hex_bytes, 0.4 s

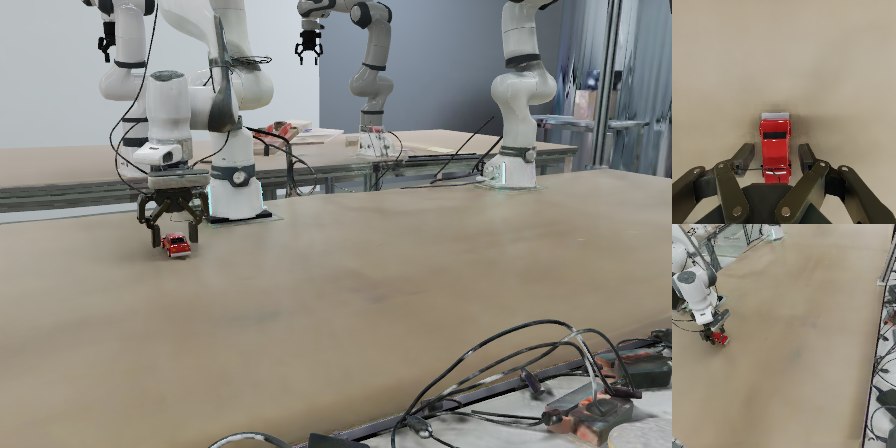R -355 355 1203, -3 100 4, -89 -1 -46, 62. Camera 376, 0 25 97, 100 0 0

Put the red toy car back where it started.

8077FF7FD80A809808000
